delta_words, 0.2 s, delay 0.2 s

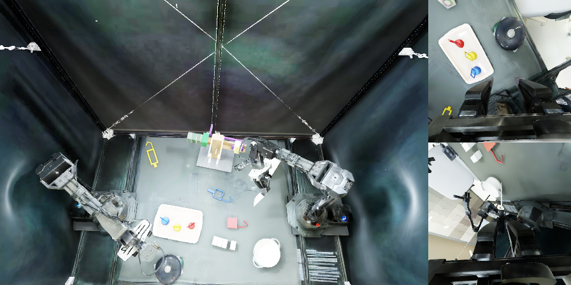R 252 1021 266, 21 61 -77, 58 56 60, 10. L -254 1082 62, 18 98 -12, -55 0 -83, 49. Camera 1227, 3 90 44, 100 -3 0

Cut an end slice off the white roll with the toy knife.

R right 36 up 16 away 60 tipaway 6 ccw 14 tipleft 12 close 10 L right 1 ccw 1 open 1
